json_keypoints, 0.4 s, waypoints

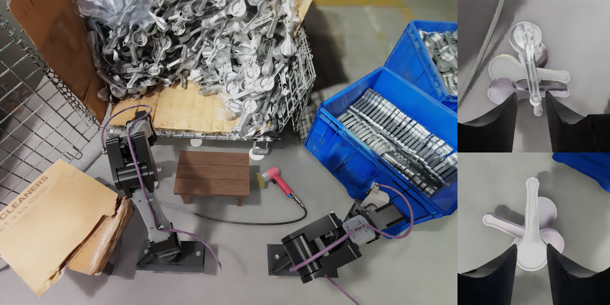R 130 -418 124, 50 -37 -78, -53 -85 7, 32. L 331 413 133, -17 62 -76, 94 33 7, 31. Camera -126 28 1006, 51 2 -86, 3 -100 0
{"right": {"points": [69.5, -372.8, 218.0, 143.3, -395.8, 122.7, 116.0, -439.7, 126.2]}, "left": {"points": [350.8, 338.4, 224.4, 355.0, 421.8, 134.4, 306.7, 404.6, 130.9]}}

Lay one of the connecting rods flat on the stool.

{"right": {"points": [69.3, -372.8, 217.8, 143.0, -396.2, 122.6, 116.3, -439.3, 126.1]}, "left": {"points": [353.2, 357.8, 195.0, 343.4, 451.3, 116.3, 298.2, 428.4, 111.2]}}
